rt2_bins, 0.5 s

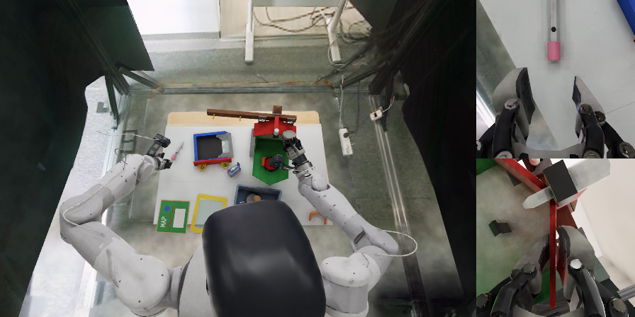R 569 -167 233, 85 45 27, -5 -44 89, 6. L 523 358 54, 48 -23 -84, -44 -90 0, 43. Camera 29 17 1239, 39 1 -92, 0 -100 -1

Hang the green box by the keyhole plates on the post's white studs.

0 128 128 122 128 128 128 255 128 128 128 128 128 128 167
